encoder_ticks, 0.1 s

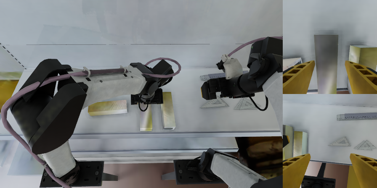R joints -20 67 56 -59 -10 -23, 248 -292 157, 38 5 -92, 10 -99 -1, 93. L joints -49 108 71 -41 -10 -48, 277 -37 48, 28 -5 -96, 0 -100 6, 70. Camera -28 -2 620, 50 -2 -87, -2 -100 1
1821,2813,2687,1380,1934,1783,93,1492,3273,2861,1582,1937,1500,70

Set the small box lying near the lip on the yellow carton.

1927,2774,2654,1398,1926,1787,94,1499,3216,2861,1565,1941,1507,71
